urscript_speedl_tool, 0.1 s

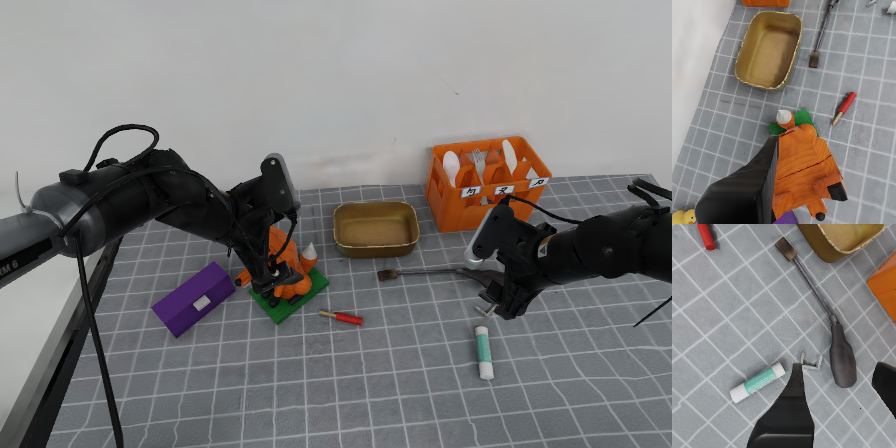R 221 486 308, -18 91 38, 57 -21 80, 57. L -89 427 333, 44 85 30, 30 18 -94, 99. Camera 616, -3 75 66, 100 3 0

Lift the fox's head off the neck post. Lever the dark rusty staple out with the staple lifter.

speedl(in_tool([0.088, 0.038, 0.093, 0.30, -0.30, -0.45]), a=5) # right
rq_move(135) # right
speedl(in_tool([-0.084, -0.053, -0.093, 0.28, 0.01, -0.33]), a=5) # left
rq_move(0) # left
